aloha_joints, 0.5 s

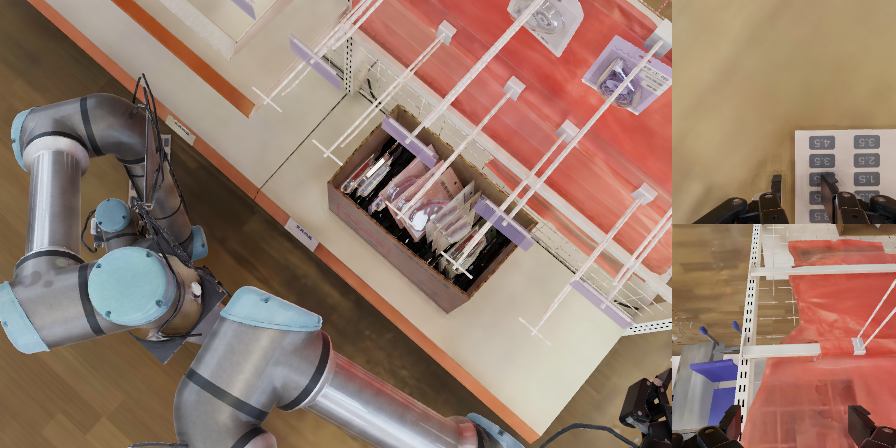R joints 11 -149 128 -85 -35 -68, 371 -368 1088, 83 0 -55, 2 100 3, 88. L joints 145 32 88 -211 -90 105, 40 590 14, 0 1 -100, 76 65 1, 36. Camera 98 -19 2134, 14 12 -98, 66 -75 0
[2.533, 0.567, 1.533, -3.677, -1.565, 1.832, 0.41, 0.194, -2.605, 2.234, -1.482, -0.614, -1.192, 1.00]

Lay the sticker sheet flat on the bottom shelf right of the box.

[2.530, 0.579, 1.514, -3.670, -1.565, 1.829, 0.42, 0.194, -2.605, 2.234, -1.482, -0.614, -1.192, 1.00]
